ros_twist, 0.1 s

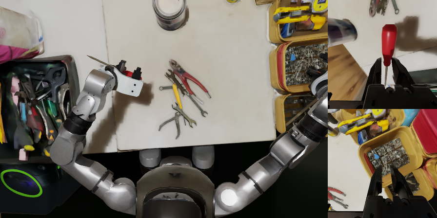R 342 -404 172, 48 -18 -86, -35 -94 0, 17. L 339 164 165, 23 -11 -97, -89 38 -25, 20. Camera 292 -7 874, -9 6 -99, 0 -100 -6

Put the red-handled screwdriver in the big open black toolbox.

right_twist: {linear: {x: 0.000, y: 0.000, z: 0.000}, angular: {x: 0.00, y: 0.00, z: 0.00}}
right_gripper: {position: 0.018}
left_twist: {linear: {x: 0.042, y: 0.094, z: 0.001}, angular: {x: 0.02, y: -0.04, z: 0.59}}
left_gripper: {position: 0.000}
